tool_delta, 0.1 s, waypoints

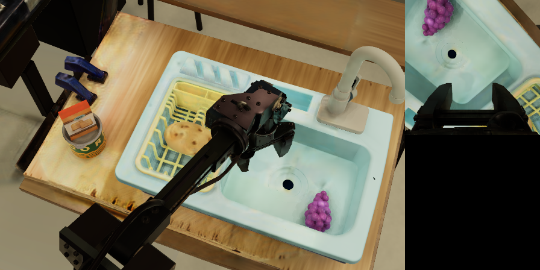R 86 700 336, 7 100 1, -92 7 -39, 51. Camera 798, 0 89 47, 100 0 0

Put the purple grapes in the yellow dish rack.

R551467508505504563501
